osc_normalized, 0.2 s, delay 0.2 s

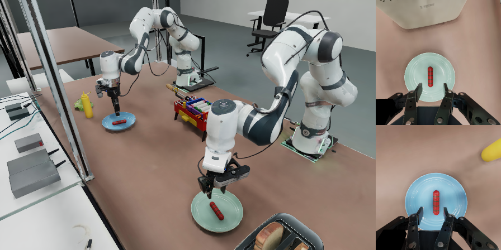R 676 -317 90, 1 0 -100, -28 -96 0, 48. L 687 521 140, 0 1 -100, 98 -22 0, 48. Camera 1126 908 806, -53 -65 -55, -78 63 0

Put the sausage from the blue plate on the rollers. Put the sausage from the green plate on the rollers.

[0.000, 0.000, 0.000, 0.000, 0.000, 0.000, -0.13, -0.016, -0.002, -0.069, 0.000, 0.000, 0.000, -0.15]
